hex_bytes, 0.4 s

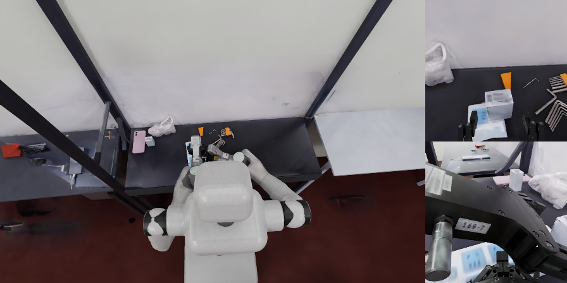R -96 1206 527, -94 30 18, 18 -2 98, 0. L -93 1148 581, -6 46 88, 100 0 7, 69. Camera 1248, 0 88 47, 100 0 0

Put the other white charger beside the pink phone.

8017FF8027FB800800FFF7D88099418098177E7000
